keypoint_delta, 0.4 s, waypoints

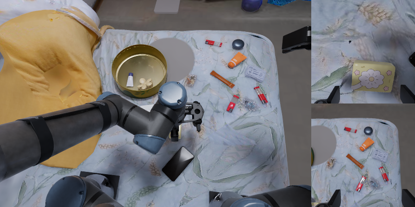R 312 329 285, 5 87 49, 100 0 -10, 88. L 26 719 246, 3 100 6, 0 6 -100, 87. Camera 777, -6 90 44, 100 7 0

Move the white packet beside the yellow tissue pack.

L464502539554497507438504485
